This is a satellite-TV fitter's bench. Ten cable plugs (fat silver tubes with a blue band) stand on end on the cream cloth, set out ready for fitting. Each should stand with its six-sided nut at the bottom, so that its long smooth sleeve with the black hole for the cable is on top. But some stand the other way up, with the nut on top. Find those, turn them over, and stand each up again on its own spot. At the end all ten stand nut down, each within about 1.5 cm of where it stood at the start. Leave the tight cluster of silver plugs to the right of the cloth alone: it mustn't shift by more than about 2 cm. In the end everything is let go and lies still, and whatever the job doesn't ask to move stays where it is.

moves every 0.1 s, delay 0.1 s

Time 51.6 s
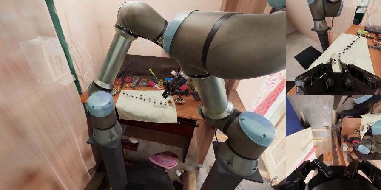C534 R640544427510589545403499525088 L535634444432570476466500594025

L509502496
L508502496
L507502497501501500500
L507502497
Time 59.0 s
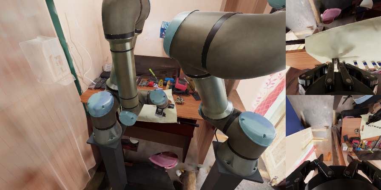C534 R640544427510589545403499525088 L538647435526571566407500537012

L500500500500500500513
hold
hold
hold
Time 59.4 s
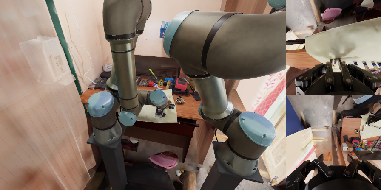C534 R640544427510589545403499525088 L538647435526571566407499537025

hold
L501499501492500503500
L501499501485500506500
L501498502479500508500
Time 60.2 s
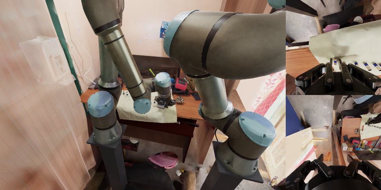C534 R640544427510589545403499525088 L538647435515591538407500537025

L501500501480500508500
L501500501480500509500
L500501500479500509500
L500501501479500509500
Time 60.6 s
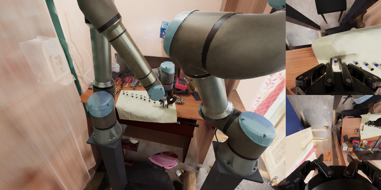C534 R640544427510589545403499525088 L539647436505599513407499537025

L499501501479500508500
L500501501480500508500
L500501500480500508500
L500501500480500509500
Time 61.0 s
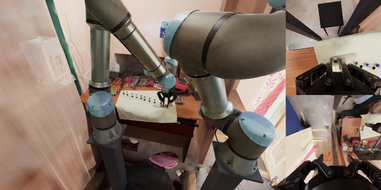C534 R640544427510589545403499525088 L538647436496599490407500537025

L500501501480500509500
L500501501480500509500
L500500501480500508500
L500500500479500508500
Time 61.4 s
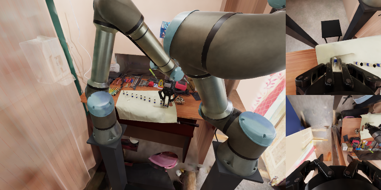C534 R640544427510589545403499525088 L539647436484591463407499537025

L500501501480500508500
L500502500487500506500
L499502500494500503500
L499502499
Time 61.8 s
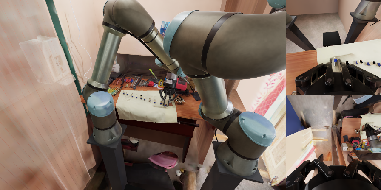C534 R640544427510589545403499525088 L539647436478582447407500537025

L500502500500500500476
L500501500500500500476
L500501500500500500477
L500500500500500500489
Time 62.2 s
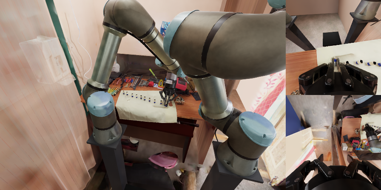C534 R640544427510589545403499525088 L539648436478582447407500537012

L500500500500500500489
L500500500500500500489
L500497500508498498490
L500494500516497497490
L500493500522496495490
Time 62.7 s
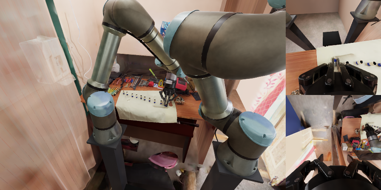C534 R640544427510589545403499525088 L538647436480585451407499536012

L500494500522496495490
L500496500522496495490
L500496500523496495490
L499497500522496495490
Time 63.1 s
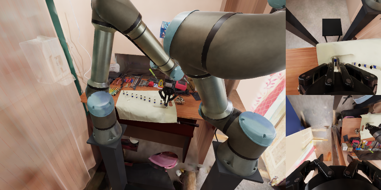C534 R640544427510589545403499525088 L539645437488597479405494530012

L499497500522496495490
L499497501522496496490
L500497501523496495490
L500497501522496495490
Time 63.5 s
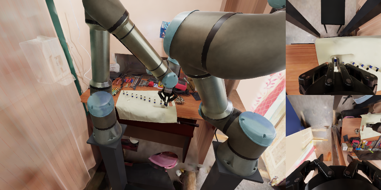C534 R640544427510589545403499525088 L538645437493600503403492524012

L500498500522496495490
L500498500522496495490
L499499500522496495490
L499499501522496495490
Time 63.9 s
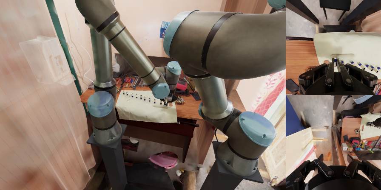C534 R640544427510589545403499525088 L538644437499594534402493516012

L499499501522496495490
L500499501522496495490
L500500500522496495490
L500501500522496496490
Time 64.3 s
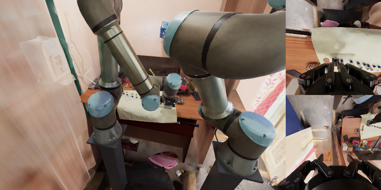C534 R640544427510589545403499525088 L538644438501581558401495509012

L499501500522497496490
L499501500522497496490
L499500500522496495490
L500501500514497497490
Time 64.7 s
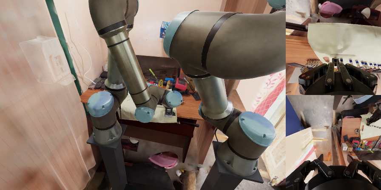C534 R640544427510589545403499525088 L538644438502562579400498504012

L500502500506499498490
L500502500
L499502500
L500501500500500500514
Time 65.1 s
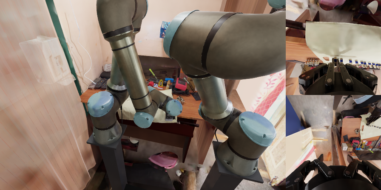C534 R640544427510589545403499525088 L538644437502558582400500503012

L500501500500500500513
L500499500500500500513
L500498500
L500492500
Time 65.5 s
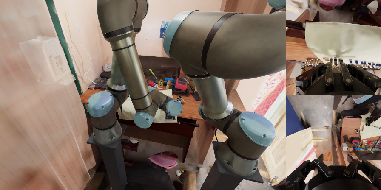C534 R640544427510589545403499525088 L538644438502558582400500503025

L501487500
L501483500
L501483500
L500483500
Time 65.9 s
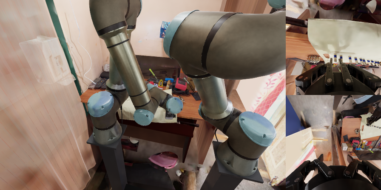C534 R640544427510589545403499525088 L538639438502558582400500503025

L500483500
L500485500
L501485500500500500540
L501485500500500500540
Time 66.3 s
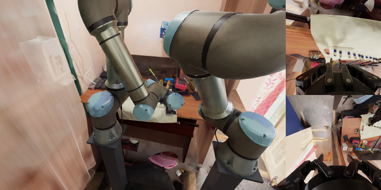C534 R640544427510589545403499525088 L538634438502558582400500503026

L501483500500500500540
L500483500500500500540
L500483500500500500536
L500483500500500500523
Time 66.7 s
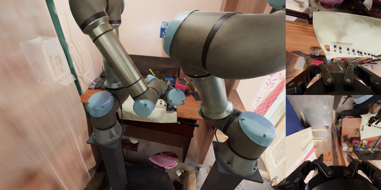C534 R640544427510589545403499525088 L538629438502557582400499503071

L501486500500500500510
L501492500
L501498500
hold
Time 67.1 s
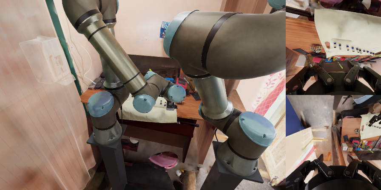C534 R640544427510589545403499525088 L538625437502557582400499503088

hold
hold
hold
hold
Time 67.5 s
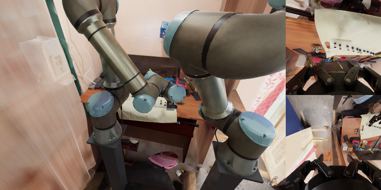C534 R640544427510589545403499525088 L538625437502557582400499503088

hold
hold
hold
hold
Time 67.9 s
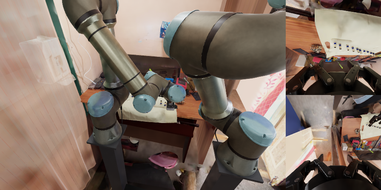C534 R640544427510589545403499525088 L538625437502557582400499503088

hold
hold
hold
hold
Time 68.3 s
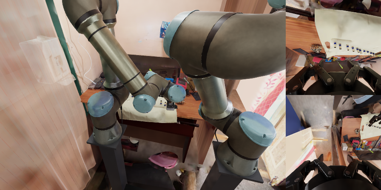C534 R640544427510589545403499525088 L538625437502557582400499503088

done
